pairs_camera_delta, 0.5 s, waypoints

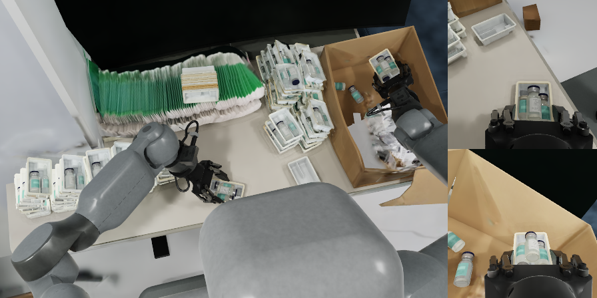R 458 -231 1469, -1 -60 80, 79 -49 -37, 60. L 5 116 1396, 58 43 69, -22 90 -38, 60. Camera 1350, 0 -39 -92

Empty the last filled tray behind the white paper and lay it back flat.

R: position x=-6 y=-1 z=+2 rotation rx=+0.8 ry=+36.7 rz=-48.9 grip=-2 | L: position x=+0 y=+0 z=+0 rotation rx=+0.0 ry=+0.0 rz=-0.1 grip=-3
